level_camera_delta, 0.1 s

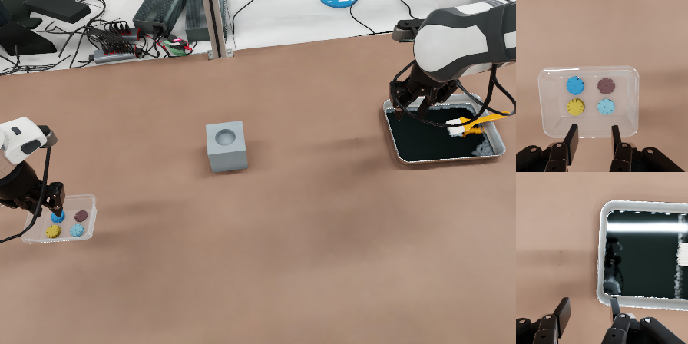R 310 647 541, -3 100 0, 99 3 13, 49. L -468 685 338, -1 100 -1, 100 1 2, 40. Camera 799, -4 85 52, 100 4 0

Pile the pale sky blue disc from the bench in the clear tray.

R500500500500500500501 L487480481500499498499
